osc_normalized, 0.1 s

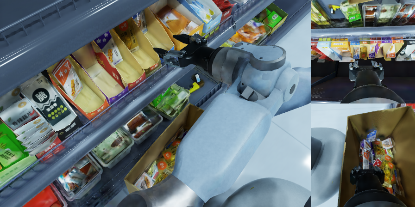R 307 -5 271, -13 37 -92, 99 12 -10, 37. L 564 -68 701, 93 -3 -36, 4 100 0, 70. Camera 228 291 1179, 38 -37 -85, -69 -72 0

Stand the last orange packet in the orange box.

[0.002, 0.004, -0.013, 0.000, 0.000, 0.000, 0.31, 0.000, 0.000, 0.000, 0.000, 0.000, 0.000, -0.36]
